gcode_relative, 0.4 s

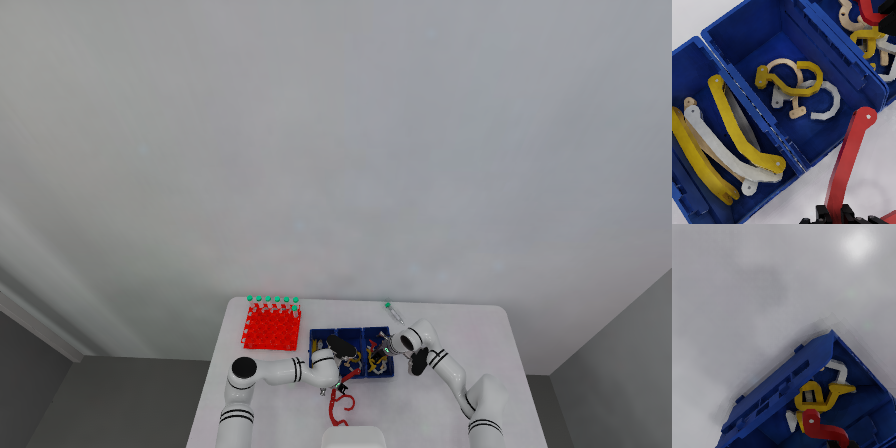R 455 -91 102, 25 27 -93, -75 66 0, 7. L 356 47 75, 16 -7 -98, -57 -82 -3, 12. Camera -58 28 1317, 68 1 -73, -1 -100 -2

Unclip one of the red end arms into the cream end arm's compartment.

T1 G91 G1 X18.9 Y-0.3 Z-24.7 A0.0 B0.0 C0.0 S0.0
T2 G91 G1 X1.6 Y-9.4 Z0.4 A-0.2 B0.1 C15.6 S0.0
